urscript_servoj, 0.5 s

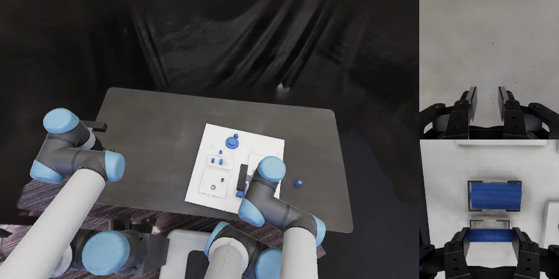R joints -202 -116 153 -127 -90 -105, 262 -212 64, 0 0 -100, 99 -13 0, 46. L joints -180 -109 136 -117 -90 0, 310 381 140, 0 -1 -100, 0 -100 1, 25. Camera 40 -42 951, 44 3 -90, 10 -100 2
servoj([-3.5282, -2.0249, 2.6644, -2.2110, -1.5707, -1.8267]) # right
rq_move(118) # right
servoj([-3.1502, -1.9088, 2.3749, -2.0352, -1.5750, -0.0072]) # left
rq_move(180) # left

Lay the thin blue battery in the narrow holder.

servoj([-3.5284, -1.9801, 2.6934, -2.2817, -1.5712, -1.8269]) # right
rq_move(238) # right
